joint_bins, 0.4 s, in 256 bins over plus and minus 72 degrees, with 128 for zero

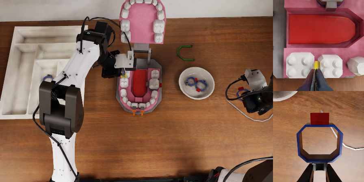R joints -26 85 72 -68 -2 -38, 263 -370 171, 16 -4 -99, 20 -98 7, 15. L joints -15 128 109 -65 26 79, 425 67 95, -4 -45 -89, -100 7 1, 3. Camera 32 30 906, 36 -2 -93, -3 -100 1

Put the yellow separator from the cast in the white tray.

162 143 142 120 126 121 0 141 125 142 108 126 132 0
